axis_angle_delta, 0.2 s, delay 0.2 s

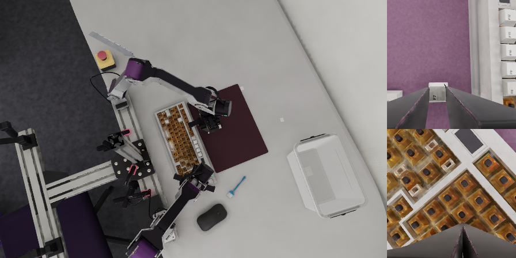R 188 -161 34, 17 21 -96, 77 -64 0, 0. L 319 10 60, 2 -33 -94, -100 0 -2, 14. Camera 149 -227 1201, 9 22 -97, 93 -36 0

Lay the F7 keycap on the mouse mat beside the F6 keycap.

left position: 5.4 -1.3 -3.1; rotation: -0.12 0.97 0.22 2.3; gripper: 0.0
